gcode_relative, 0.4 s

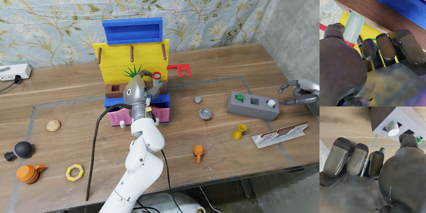R 512 -570 124, 21 45 -87, -91 42 0, 41, tips -56 -135 236, -55 -187 237, -22 -139 139, -2 -145 133, 13 -153 127. L 626 -69 221, 55 -67 -50, 78 62 3, 28, tips -52 151 217, -53 192 218, -21 150 135, -3 156 126, 14 163 110. Camera 108 26 793, 57 -12 -82, -20 -98 0

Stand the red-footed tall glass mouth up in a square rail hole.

T1 G91 G1 X2.0 Y3.1 Z-7.6 A0.0 B0.0 C0.0 S54.7
T1 M100 (thumb) -1.3 2.7 0.3
T1 M100 (index) -1.4 -3.5 0.4
T2 G91 G1 X0.1 Y-0.3 Z0.5 A0.0 B0.0 C0.0 S44.6
